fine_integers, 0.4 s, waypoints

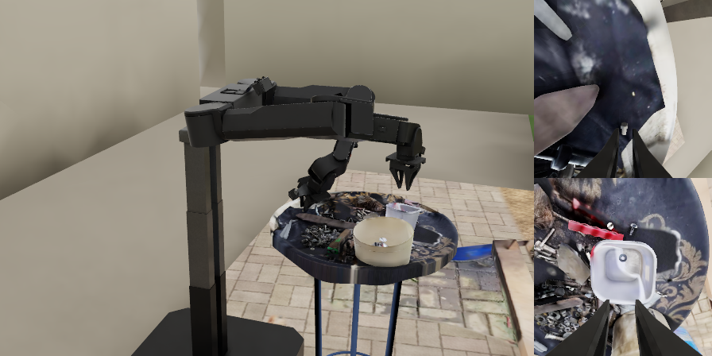R 662 -1 149, 2 3 -100, 93 -37 1, 25. L 347 28 29, -42 26 -87, -74 46 49, 13. Base. Camera 800 -1734 790, -30 89 -34, 95 31 0
66243,-92,14906,-25900,-17508,-555,2456,34705,2816,2946,13663,-24669,-6530,1267,0,0,0

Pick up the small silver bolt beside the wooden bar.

66250,-96,14904,-25906,-17508,-552,2435,34384,3279,1822,13772,-24583,-6626,1290,0,0,-2
